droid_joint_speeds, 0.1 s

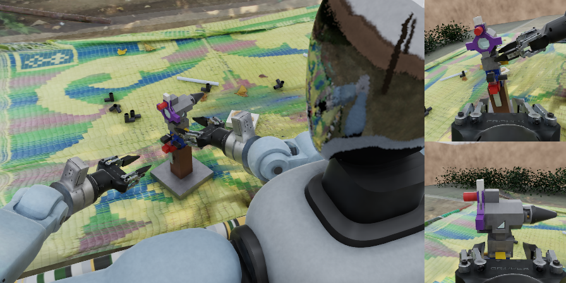R joints 1 57 -53 116 73 -9 59, 565 72 214, 88 40 -25, 42 -91 0, 63. L joints -32 -3 84 -108 -60 -12 24, 487 206 187, 57 -75 -34, -82 -53 -22, 39. Camera -243 272 883, 71 -24 -66, -32 -95 0

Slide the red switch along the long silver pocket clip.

[-0.05, -0.20, -0.01, 0.36, -0.01, -0.01, 0.13, 0.39, 0.00, 0.00, 0.00, 0.00, 0.00, 0.00, 0.00, 0.62]
